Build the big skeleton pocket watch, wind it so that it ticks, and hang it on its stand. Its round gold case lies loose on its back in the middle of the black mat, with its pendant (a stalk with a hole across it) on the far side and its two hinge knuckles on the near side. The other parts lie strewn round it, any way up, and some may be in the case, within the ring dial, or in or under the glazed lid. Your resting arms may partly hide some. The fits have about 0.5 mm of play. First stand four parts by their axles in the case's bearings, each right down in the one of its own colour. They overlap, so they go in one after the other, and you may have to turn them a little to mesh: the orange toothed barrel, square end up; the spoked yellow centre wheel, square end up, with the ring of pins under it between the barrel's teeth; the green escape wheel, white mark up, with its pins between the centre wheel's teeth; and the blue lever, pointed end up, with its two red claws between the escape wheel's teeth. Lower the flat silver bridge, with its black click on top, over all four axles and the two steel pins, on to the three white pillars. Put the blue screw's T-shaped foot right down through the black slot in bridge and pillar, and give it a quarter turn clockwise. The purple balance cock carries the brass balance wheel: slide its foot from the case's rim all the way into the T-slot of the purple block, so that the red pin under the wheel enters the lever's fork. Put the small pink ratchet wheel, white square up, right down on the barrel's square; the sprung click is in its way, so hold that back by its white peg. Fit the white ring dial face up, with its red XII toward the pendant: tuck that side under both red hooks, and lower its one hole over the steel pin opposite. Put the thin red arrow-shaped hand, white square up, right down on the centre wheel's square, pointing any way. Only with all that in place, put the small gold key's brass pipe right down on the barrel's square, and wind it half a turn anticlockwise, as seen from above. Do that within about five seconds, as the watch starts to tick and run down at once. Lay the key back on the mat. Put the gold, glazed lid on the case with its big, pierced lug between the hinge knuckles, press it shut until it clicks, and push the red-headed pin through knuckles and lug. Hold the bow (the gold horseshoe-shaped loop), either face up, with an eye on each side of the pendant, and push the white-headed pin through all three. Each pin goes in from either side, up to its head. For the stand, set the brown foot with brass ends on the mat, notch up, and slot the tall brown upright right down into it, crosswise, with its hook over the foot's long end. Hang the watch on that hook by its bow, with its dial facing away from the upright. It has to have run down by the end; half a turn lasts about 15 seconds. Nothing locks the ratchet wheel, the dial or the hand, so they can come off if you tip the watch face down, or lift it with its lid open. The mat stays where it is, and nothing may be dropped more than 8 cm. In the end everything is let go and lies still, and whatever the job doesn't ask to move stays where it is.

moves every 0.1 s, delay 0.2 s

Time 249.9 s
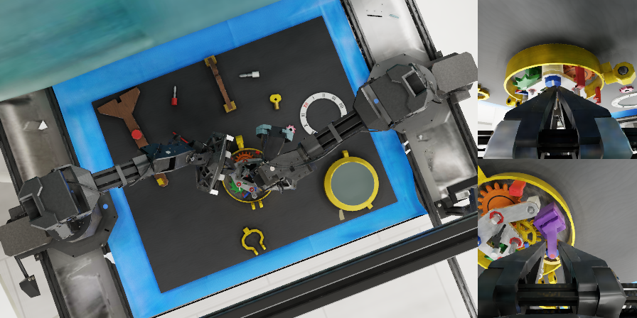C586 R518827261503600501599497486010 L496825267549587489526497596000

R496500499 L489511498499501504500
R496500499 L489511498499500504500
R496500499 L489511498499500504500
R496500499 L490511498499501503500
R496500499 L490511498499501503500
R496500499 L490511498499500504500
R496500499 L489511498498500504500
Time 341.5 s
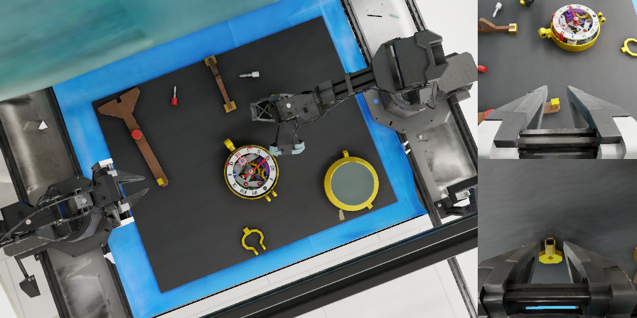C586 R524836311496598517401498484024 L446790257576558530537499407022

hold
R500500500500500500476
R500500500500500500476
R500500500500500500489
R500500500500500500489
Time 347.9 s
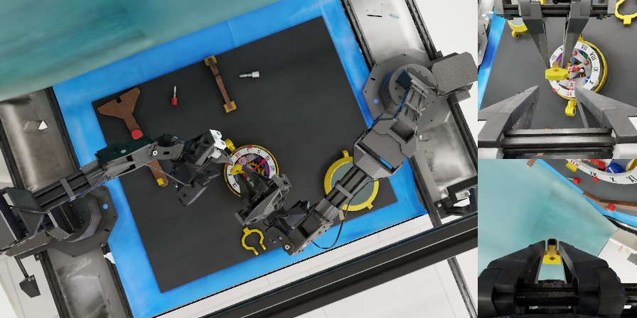C586 R502798265447534578440550438011 L494789266570570485438549438040

L516509496
L510507497
L505505497
L503503497
L502502497
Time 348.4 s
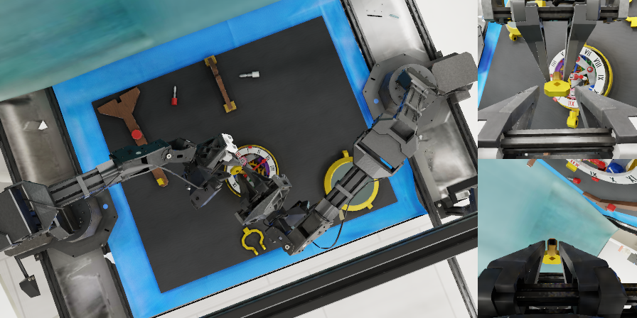C586 R502798265447534578440550438011 L499793265570570486439549438040

L501503497
L501503497
L501503497
L501503497
L501503497
L501502498
hold
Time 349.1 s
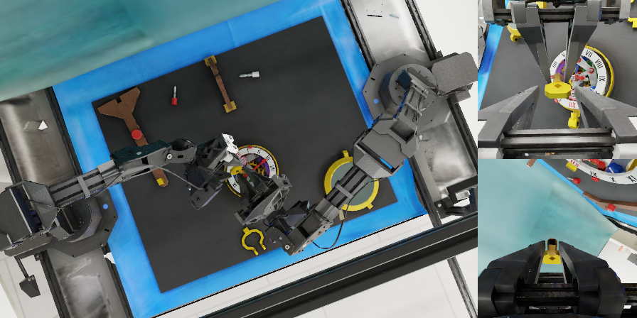C586 R502798265447534578440550438011 L499793265570570485438550439040

hold
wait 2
L500500500500500501460
L500500501500500501460
L500500500499500501471
L500499501499500500471
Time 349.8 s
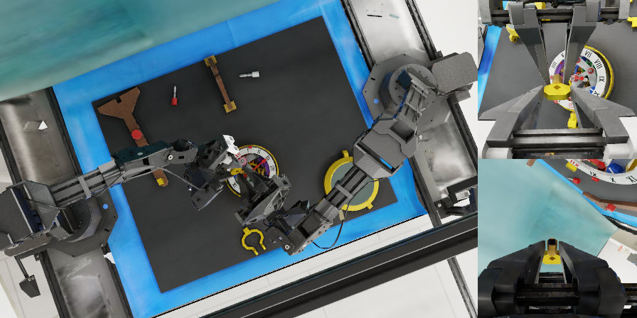C586 R502798265447533578440550438011 L499794264570570486438550439029

L500499500499500500471
hold
hold
hold
hold
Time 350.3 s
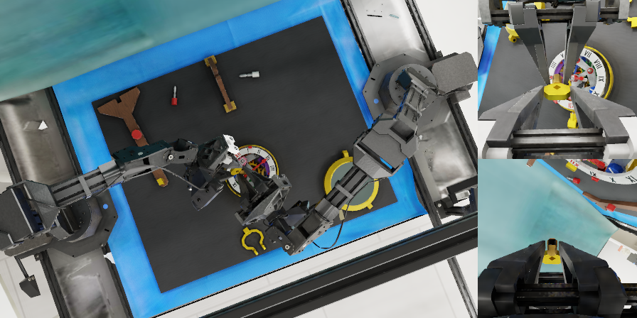C586 R502798265447533578440550438011 L499794264570570485438549439029

R500499500500500500514
R500499500500500500511
R500500500500500500508
L501499502
hold
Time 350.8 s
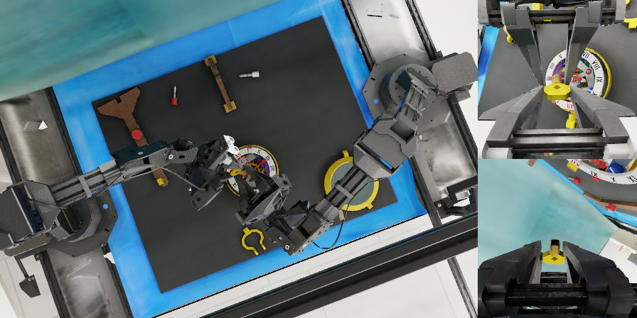C586 R502798265447533578440550438022 L499794264569570484437548439029

hold
R505494489499500501500
R510489478
R513488473
R514489473
R508495486
R504499495500500500500
